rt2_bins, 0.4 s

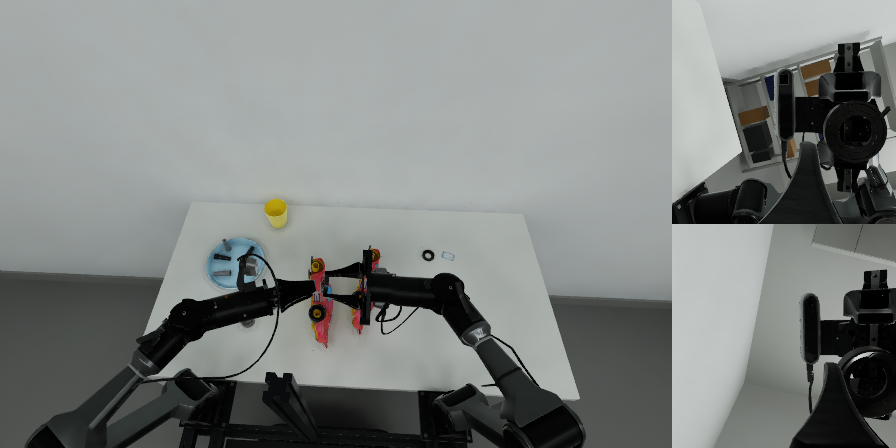R 170 -11 373, 5 99 -9, -97 3 -25, 37. L 157 37 377, 34 -94 -8, -26 -18 95, 58. Camera -134 -39 1023, 57 3 -82, 5 -100 -1

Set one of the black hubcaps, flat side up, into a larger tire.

0 128 128 128 128 128 128 190 128 128 126 129 129 128 106
